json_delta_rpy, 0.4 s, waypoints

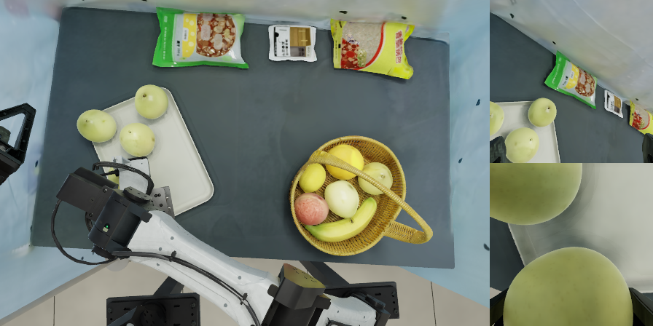R 244 227 78, -1 22 -98, 16 -96 -22, 75. L 368 316 332, 80 -27 -53, 13 -79 60, 92. Camera 268 24 711, 10 -3 -99, -5 -100 2

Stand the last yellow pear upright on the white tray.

{"right": {"position": {"x": 1.3, "y": -1.7, "z": -12.8}, "rotation": {"roll": 0.2, "pitch": 0.0, "yaw": -0.1}, "grip": 0.70}, "left": {"position": {"x": -0.1, "y": -0.3, "z": -0.1}, "grip": 0.95}}
